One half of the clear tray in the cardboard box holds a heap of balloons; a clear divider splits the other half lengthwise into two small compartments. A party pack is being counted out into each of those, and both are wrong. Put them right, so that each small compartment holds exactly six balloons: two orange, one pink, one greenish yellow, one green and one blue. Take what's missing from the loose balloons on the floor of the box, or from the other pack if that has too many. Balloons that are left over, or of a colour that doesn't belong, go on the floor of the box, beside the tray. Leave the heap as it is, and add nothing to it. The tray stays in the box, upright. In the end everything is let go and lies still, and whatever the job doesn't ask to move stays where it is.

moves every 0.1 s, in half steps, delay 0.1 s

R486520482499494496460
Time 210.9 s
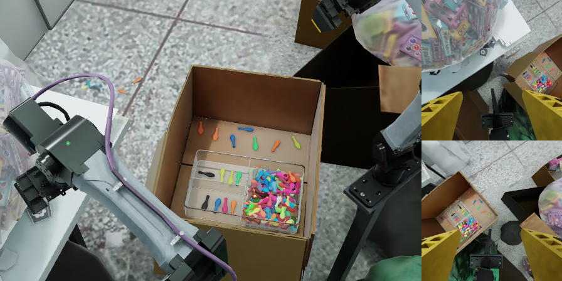C553 R575700487469588535577502564093 L440701377474589538578496563093

R471542467496490493460
R471542465496490493470
R470536463500492492489
R471532465505492493494
R465542456502490491500
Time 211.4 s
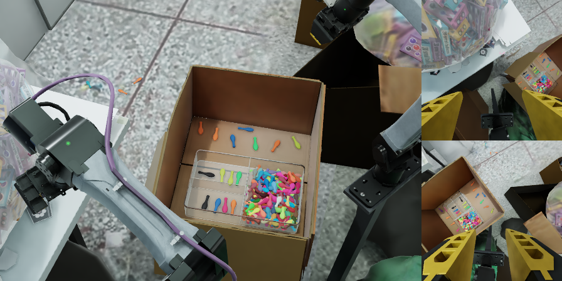C553 R569710480471592527571501570043 L440701377474589538578496563093

R473534469503494495500
R474534470503496495500
R470538469503494495500
R461546459503490493500
R471534469503494495500
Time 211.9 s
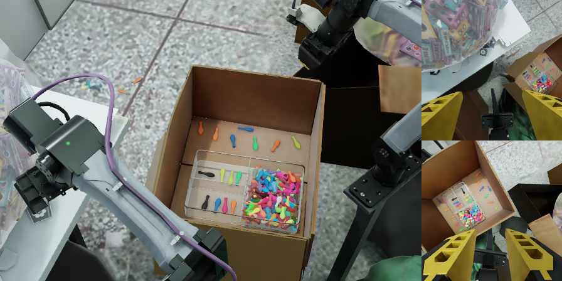C553 R562720471475595521563499578043 L440701377474589538578496563093

R472536471503496495500
R468540470501494496500
R461552459498490492500
R470544469498494492500
R468548472498494492500
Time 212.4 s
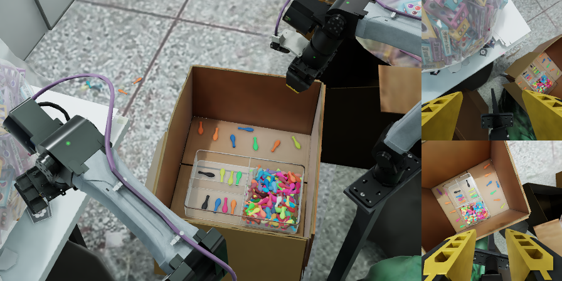C553 R555730461479596516554498584043 L440701377474589538578496563093

R465552468498494492500
R459560459496490491500
R468550470498494492500
R468550470498494492500
R465552466497492494500
